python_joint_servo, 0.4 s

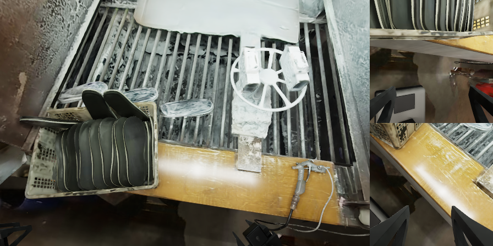R joints 7 65 32 -112 26 42 -67, 529 -407 272, 53 47 -71, 66 -75 0, 48. L joints -39 83 -41 -115 121 38 10, 488 241 272, 45 -48 -76, 1 -85 53, 84. Torso joints 685. Base. Camera 587 -254 939, 37 5 -93, 7 -100 -2
right.servo_j([0.121, 1.134, 0.560, -1.959, 0.457, 0.740, -1.172])
right.gripper.move(0.048)
left.servo_j([-0.673, 1.443, -0.714, -2.011, 2.113, 0.671, 0.181])
left.gripper.move(0.084)
torso.move(0.685)
base.move(0.000, 0.000, 0.000)

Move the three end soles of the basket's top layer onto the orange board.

right.gripper.move(0.047)
base.move(0.017, -0.010, 0.001)
